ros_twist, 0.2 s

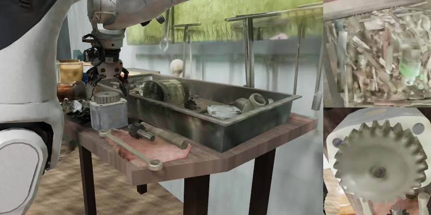R 197 -4 85, 1 21 -98, 98 -20 -3, 99. L 560 232 300, 56 -10 -82, -15 -99 2, 120. Camera -135 -668 265, 60 75 -28, 78 -63 0

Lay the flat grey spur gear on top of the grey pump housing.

right_twist: {linear: {x: 0.000, y: -0.006, z: 0.114}, angular: {x: 0.01, y: -0.01, z: 0.00}}
right_gripper: {position: 0.100}
left_twist: {linear: {x: 0.000, y: 0.000, z: 0.000}, angular: {x: 0.00, y: 0.00, z: 0.00}}
left_gripper: {position: 0.120}
